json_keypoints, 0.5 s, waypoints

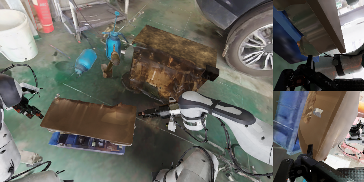R 322 -144 241, 8 87 -49, -26 49 83, 88. L 349 411 188, -60 -78 -19, -38 7 92, 87. Camera 3 0 920, 58 -16 -80, -9 -99 14
{"right": {"points": [312.4, -248.5, 299.7, 335.8, -170.5, 196.5, 307.5, -117.8, 286.1]}, "left": {"points": [420.5, 504.4, 210.6, 328.5, 414.4, 237.3, 369.3, 407.3, 138.2]}}

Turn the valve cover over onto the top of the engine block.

{"right": {"points": [287.8, -282.7, 203.6, 288.6, -169.8, 136.2, 287.1, -157.3, 243.1]}, "left": {"points": [486.6, 489.5, 168.3, 408.3, 398.8, 222.4, 410.6, 396.5, 114.7]}}
